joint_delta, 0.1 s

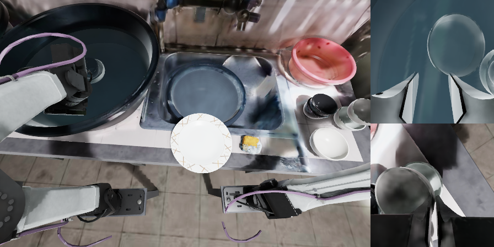R joints -70 124 110 -48 -26 -17, 234 -673 314, 55 -24 -80, -65 -73 -23, 6. L joints 9 89 55 -34 -46 -84, 315 376 294, 16 75 -64, 95 8 32, 45. Camera 42 4 752, 39 -2 -92, -2 -100 2

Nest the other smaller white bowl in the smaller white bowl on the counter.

R498511489507495506494 L511518490528482520501
